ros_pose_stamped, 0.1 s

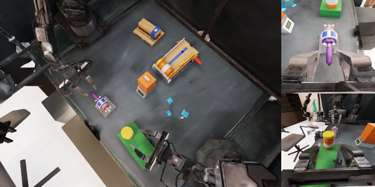R -185 -156 97, -31 94 -15, 95 31 -2, 60. L -201 133 83, 6 -77 -63, -100 -6 -1, 36. Camera -187 -190 793, 19 22 -96, 74 -67 -1
right_pose: {position: {x: -0.1846, y: -0.1556, z: 0.0969}, orientation: {x: -0.452, y: -0.609, z: -0.376, w: 0.533}}
right_gripper: {position: 0.0597}
left_pose: {position: {x: -0.2007, y: 0.1330, z: 0.0832}, orientation: {x: 0.658, y: -0.619, z: 0.315, w: 0.290}}
left_gripper: {position: 0.0358}

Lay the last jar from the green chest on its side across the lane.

right_pose: {position: {x: -0.1856, y: -0.1567, z: 0.0936}, orientation: {x: -0.451, y: -0.611, z: -0.375, w: 0.532}}
left_pose: {position: {x: -0.2008, y: 0.1328, z: 0.0833}, orientation: {x: 0.658, y: -0.619, z: 0.315, w: 0.291}}
left_gripper: {position: 0.0360}
